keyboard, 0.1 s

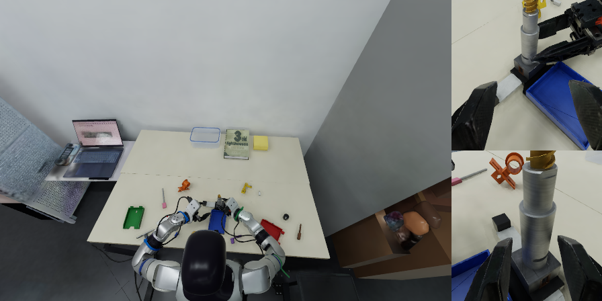R -46 956 397, -76 27 60, 62 1 78, 35. L -122 908 346, 68 50 54, 62 1 -79, 59. Camera 1021, -2 79 62, 100 2 0

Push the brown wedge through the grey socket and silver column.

R> x1
